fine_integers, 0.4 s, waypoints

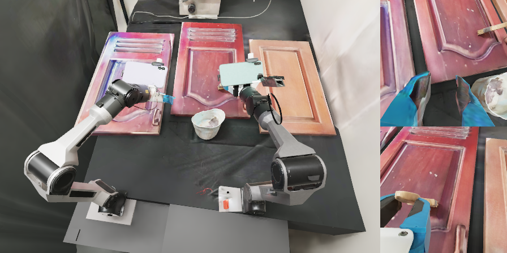R 456 -208 158, 82 7 -56, 9 -100 1, 25. L 373 52 168, 55 -34 -76, -30 -93 20, 29. Camera -160 -35 883, 48 0 -88, -1 -100 -1
45609,-20848,15849,-27414,-1372,-14552,2505,37347,5198,16810,26897,-3219,9030,2928

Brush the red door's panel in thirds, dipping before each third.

43138,-20635,15080,-27650,-994,-14207,0,37343,5195,16794,26828,-3369,9035,2983
